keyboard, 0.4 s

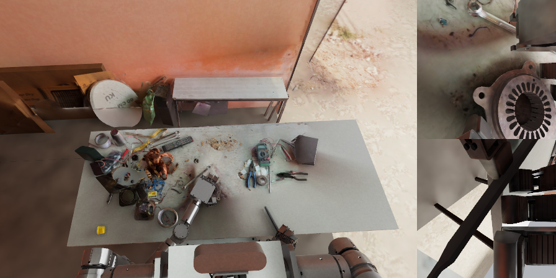R 369 1293 132, 45 78 44, -67 61 -41, 0, tips -61 -83 120, -60 -95 119, -31 -93 95, -6 -90 64. L -18 1275 348, 0 100 -9, 1 9 100, 84, tips -57 72 136, -89 182 129, -55 187 129, -11 105 32. Camera 1298, -1 88 47, 100 1 0

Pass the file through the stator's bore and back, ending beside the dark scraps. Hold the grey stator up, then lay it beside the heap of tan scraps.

R> r5 w1 L> r5 x4 middle 2 -4 0
